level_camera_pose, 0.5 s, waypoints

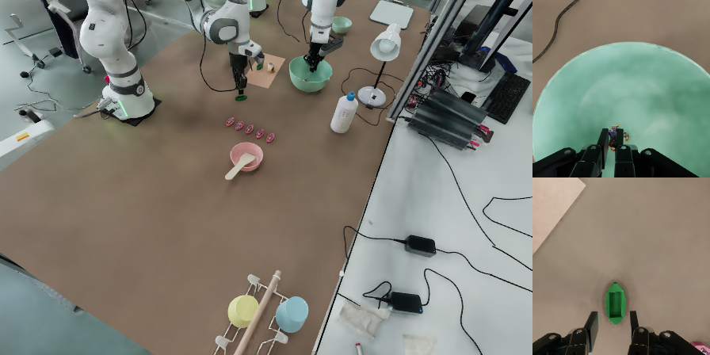R -66 834 1046, 2 99 -12, 37 -12 -92, 37. L 268 789 1166, 4 100 3, -78 5 -62, 11. Camera 883, 5 82 57, 100 -6 0
R484709512502599488537488408037 L567697541504600503422505438011

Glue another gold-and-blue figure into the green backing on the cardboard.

L549689552502600502402503479000
